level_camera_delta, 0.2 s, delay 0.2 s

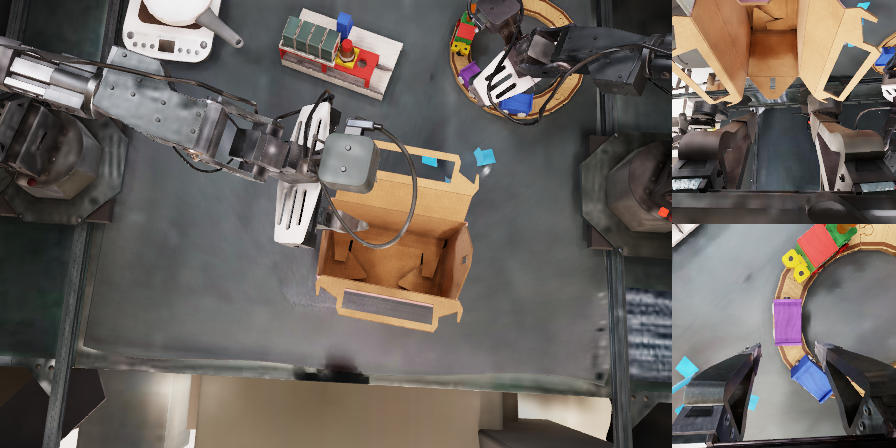R 255 863 412, -20 94 28, 83 1 56, 50. L 39 649 159, 71 69 -14, 20 0 98, 49. Camera 928, 1 98 20, 100 -1 0

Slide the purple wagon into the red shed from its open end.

R491522510502500502501 L500500500500500500501
